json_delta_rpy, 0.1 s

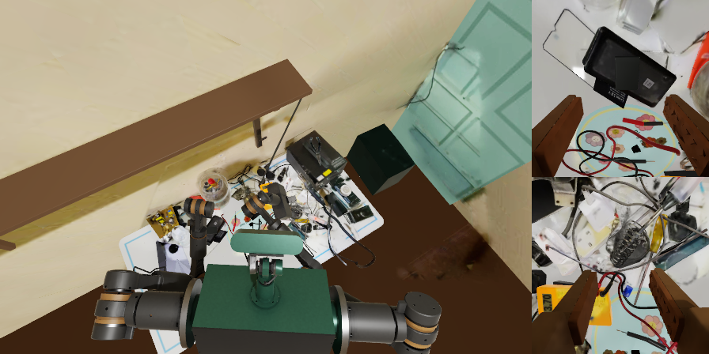R 441 -74 179, 25 -35 -90, -94 -30 -15, 31. L 335 284 139, 1 0 -100, 100 9 1, 47. Camera 11 -9 1367, 42 3 -91, 5 -100 -1

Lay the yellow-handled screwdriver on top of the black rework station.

{"right": {"position": {"x": -5.8, "y": 3.6, "z": -24.5}, "rotation": {"roll": 0.8, "pitch": 1.0, "yaw": -3.9}, "grip": 0.41}, "left": {"grip": 0.66}}
